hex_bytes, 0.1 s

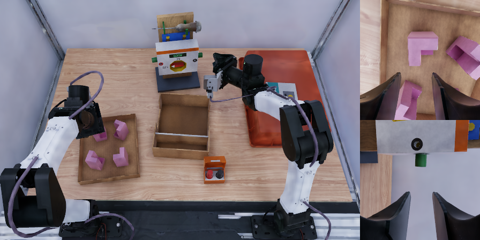R 120 764 707, -73 20 65, -4 -97 25, 31. L -313 850 463, -13 87 47, 96 0 28, 42. Camera 947, -1 86 51, 100 1 0

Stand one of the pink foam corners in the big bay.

800800800800800800A2F7FF80280480080080082D
